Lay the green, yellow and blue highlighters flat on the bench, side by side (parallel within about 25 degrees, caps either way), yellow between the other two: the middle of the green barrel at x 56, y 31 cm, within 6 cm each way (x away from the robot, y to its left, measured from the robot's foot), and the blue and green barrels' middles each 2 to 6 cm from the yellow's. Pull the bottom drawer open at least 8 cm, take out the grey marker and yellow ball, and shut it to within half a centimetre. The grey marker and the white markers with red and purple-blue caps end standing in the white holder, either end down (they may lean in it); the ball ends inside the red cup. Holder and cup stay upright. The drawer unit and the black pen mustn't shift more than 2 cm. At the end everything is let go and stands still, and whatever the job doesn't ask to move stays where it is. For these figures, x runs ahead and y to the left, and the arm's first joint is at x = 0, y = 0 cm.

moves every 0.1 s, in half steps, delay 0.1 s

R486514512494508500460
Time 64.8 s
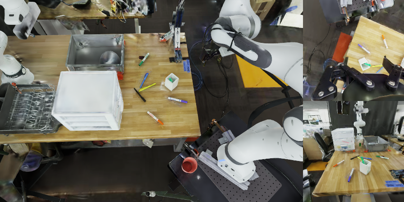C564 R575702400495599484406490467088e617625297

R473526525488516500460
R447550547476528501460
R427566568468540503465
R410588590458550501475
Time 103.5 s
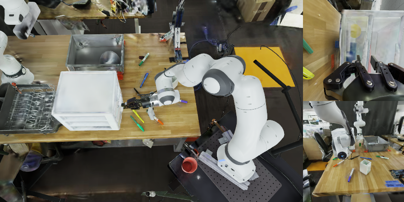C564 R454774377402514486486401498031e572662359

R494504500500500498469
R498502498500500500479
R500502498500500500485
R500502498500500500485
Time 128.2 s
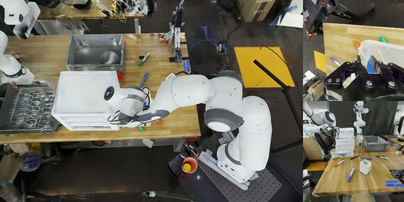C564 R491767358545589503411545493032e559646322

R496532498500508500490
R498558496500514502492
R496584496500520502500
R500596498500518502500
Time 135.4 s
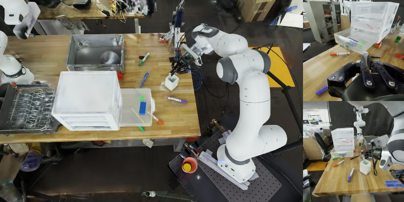C564 R531762427424529441439501579013e597669373

hold
hold
hold
hold
hold
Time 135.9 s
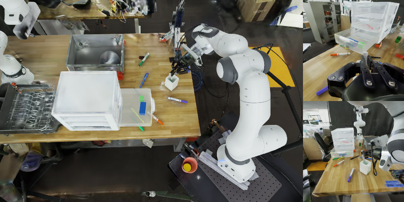C564 R531762426424529441439502579013e597669373

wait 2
R496502506
R494504510
R492504514
R490504518
R490504516
R490502516
R490504514
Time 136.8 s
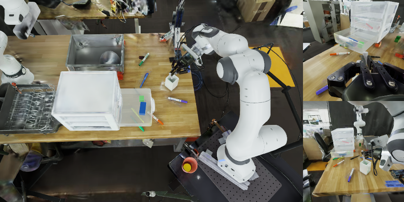C564 R531762427424530442440501580013e597669373

R492504514
R492504514
R492506514
R492510516
R492516516
R496526514
R500530516
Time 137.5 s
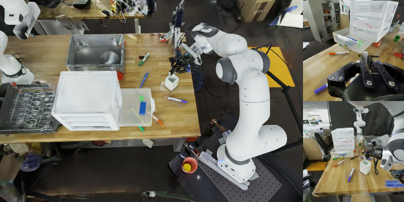C564 R530763429424530442439501580013e596670374

R502538516
R504542516
R506546516
R508548518
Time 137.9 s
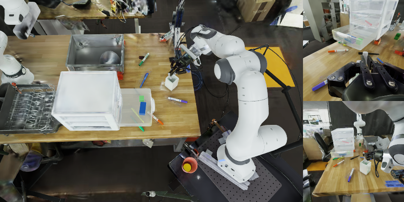C564 R530768430425530442439502579013e596675376

R510550518
R512550516
R514544514
R514536512
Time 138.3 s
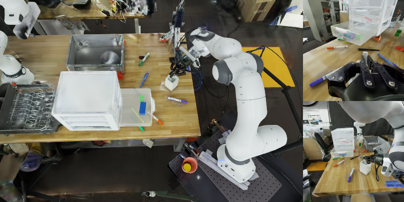C564 R530775431425530442440503580013e596680378

R512522510
R510512508504498504490
R508504506504498504490
R508500504504498504490
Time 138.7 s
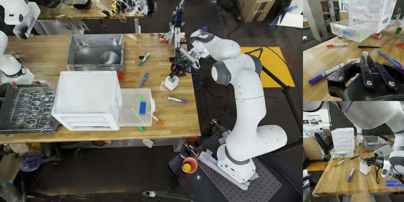C564 R531779432425530442440504580013e596683379

R508502502504498504490
R508502502
R508502500
R508502500
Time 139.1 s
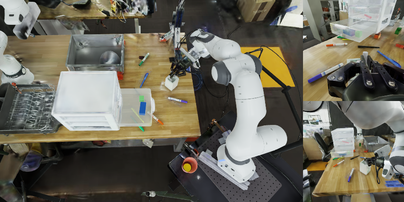C564 R531778433424531442440502580013e596684379

R504502498
hold
hold
R498496498
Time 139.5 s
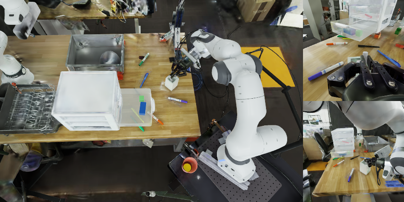C564 R532779433424531442439501580013e597684379

R498496498
R498496498
hold
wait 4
R502498500498500500514
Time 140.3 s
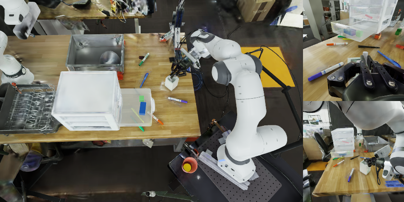C564 R532779433425530442439501579013e597684379

R500498500498500500511
R500500500500500500511
hold
R498490500
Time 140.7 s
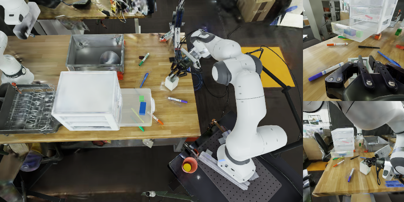C564 R532778432425530441439501579024e597684379

R498478500
R492468492502504496500
R488458482502506492500
R471460457506514484500
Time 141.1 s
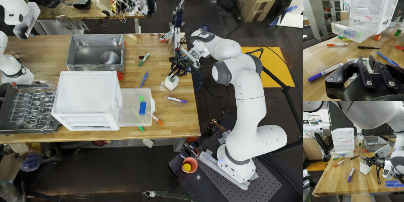C564 R532777433425530441439500579023e597682379

R457468435510522478500
R432488399513532468476
R417500374517540462476
R413514352519546458479
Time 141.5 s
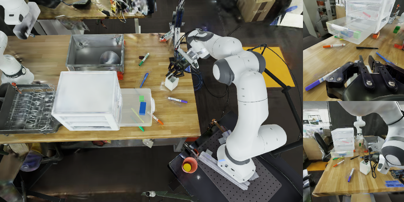C564 R527775429424537447443501582021e594673375

R417520340519550454488
R429520351517546458500
R443518367515542462500
R454510405511532472500
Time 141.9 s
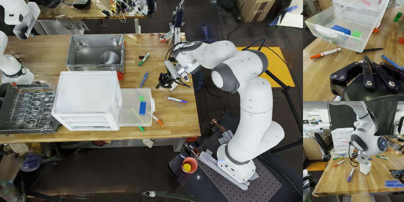C564 R506780410425558468461501592000e582653357

R461506439508526480500
R459502469504520488500
R454500487502516492500
R438498495500514494500
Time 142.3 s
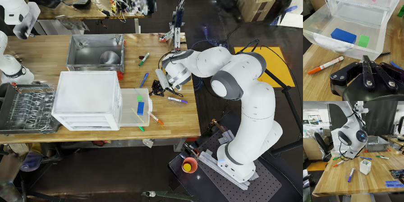C564 R496782400428566477469500595000e577648348

R418498502500512496500
R398502504500510496500
R386510506500510496500
R380514507500510496500
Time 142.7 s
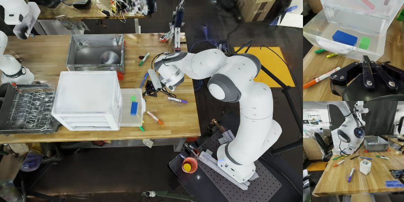C564 R483780399429566478470500595000e573649347

R380516509500510496500
R386516508500510496500
R394518510500508496500
R410518510500508496500
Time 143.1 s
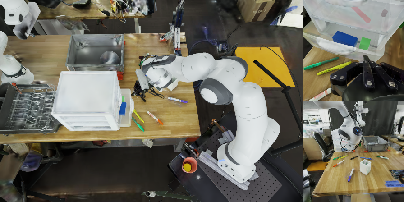C564 R467780398428566478471500596000e567654348

R422518512500506496500
R440518511500506494500
R454518511502506494500
R470516511502506494500
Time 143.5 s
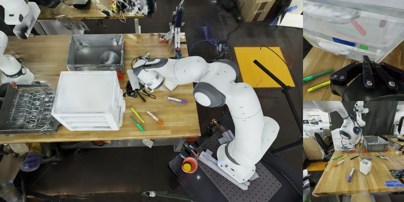C564 R453780398427565478471500596000e561661348

R478516510502506494500
R490514508502506494500
R494512506502506494500
R496512504502506494500
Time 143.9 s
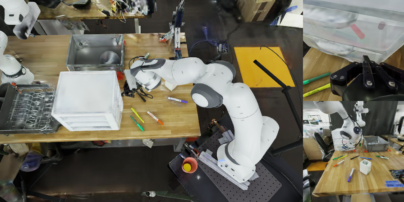C564 R450780399428565478472500596000e559663349

R496512504502506494500
R496512504502506494500
R496510504502506496500
R496510502502504496500
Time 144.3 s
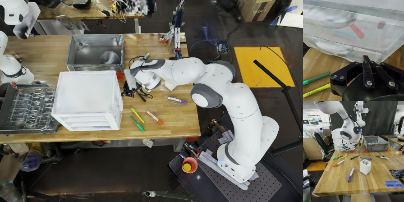C564 R450781400428566479473500596000e559663349

R498508500
R500506500
R500504498
R500504498
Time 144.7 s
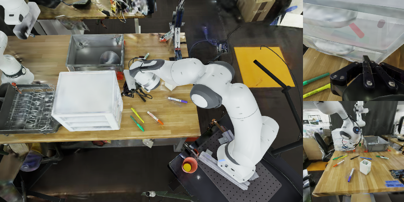C564 R450781400428567480474500596000e559664348

hold
hold
hold
hold
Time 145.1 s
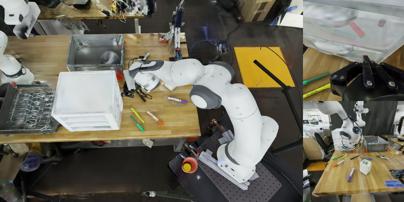C564 R450782400429568481474500597000e558664348

hold
R514496500
R526494499
R546490495500488502500
R566486493502478502500
R584480482504458506500
R599474474506440508500
R603472464506422510500
R601472458508410510500
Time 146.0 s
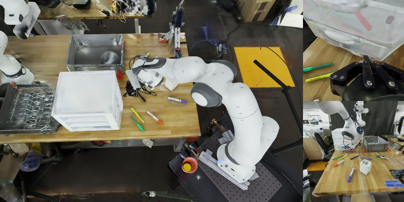C564 R457782398433567468456498590000e560663350

R593478456508402512540
R583484458510400514540
R577494462510398516537
R575504466508398516528
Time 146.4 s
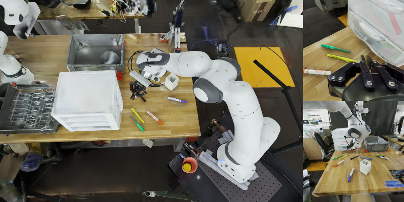C564 R469779391452567443420493559016e563664354

R573510468506396516520
R573512472506396516511
R572514476506396516500
R569514475506396516500
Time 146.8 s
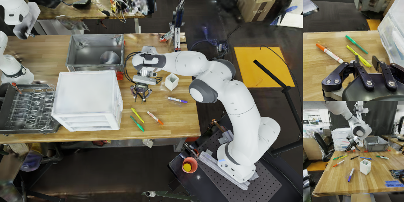C564 R480781385482569429402487512040e561671356

R565514475506396516500
R565514475504394516500
R562514479502400514500
R560514483502408512500
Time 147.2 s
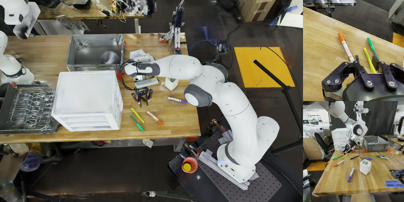C564 R488785380515573433409483462040e556676355

R550512489500424510500
R546508491498436508500
R538500497494458506500
R532494499492474504500
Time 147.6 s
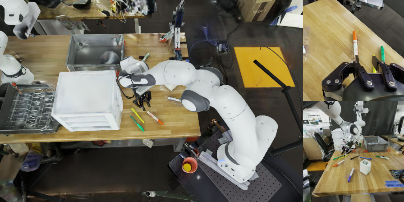C564 R492788378535576445429483431040e552678351

R530490503492484504500
R528488503492490504500
R526488501492492502500
R526488501492492502500
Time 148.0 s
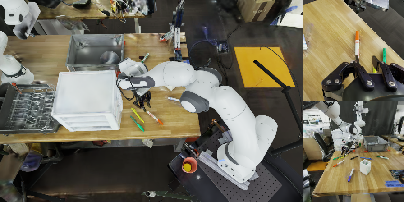C564 R493789378538576447434482427040e551678350

R524488499492494502500
R518488498494496502500
R510490496
R504490494
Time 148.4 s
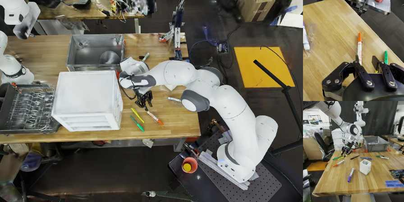C564 R496789379538575446436479426040e552678351

R500492494
R500494496
hold
hold
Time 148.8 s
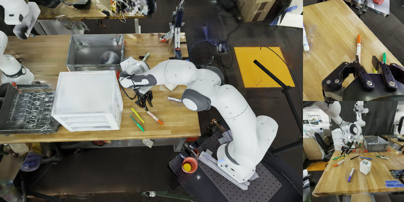C564 R496787378538574445437478426040e553676351

R500504502
R500504502
R498504504
R498504504
R498504504
R498504504
R498504504
R498504504
R496504502
R496502502
R496502502
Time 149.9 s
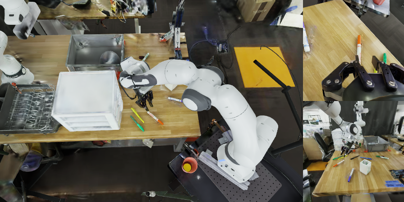C564 R497787378539574445436478426040e553676351

R496502500
R498514500
R500528498502502500500
R502550494502504498500
R506568490
R508572488
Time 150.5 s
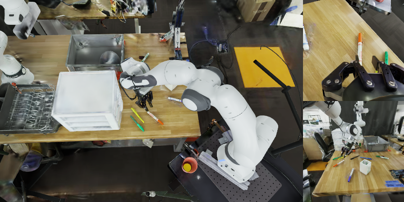C564 R497791378538575446436479426040e552677351

R506572488
R504556488
R502540490
R500526492
